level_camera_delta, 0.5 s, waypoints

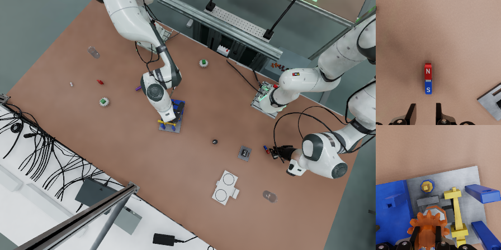R -121 862 238, 4 100 1, -36 3 -93, 22. L 534 886 17, -11 97 23, -91 0 -42, 27. Camera 971, 0 98 19, 100 1 0

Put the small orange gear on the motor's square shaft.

R498510494498502503478 L500500500500501500500
